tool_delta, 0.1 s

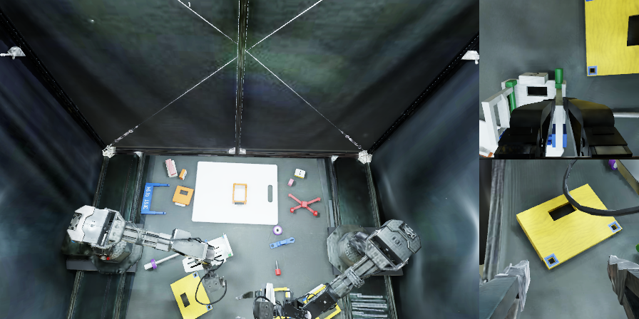R 26 1054 -32, -90 43 4, 4 -1 100, 49. L -90 1157 126, 1 100 -3, -93 0 -36, 9. Camera 1254, 2 91 42, 100 -3 0

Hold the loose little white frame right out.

R503505473524508467499 L490481500499499538491
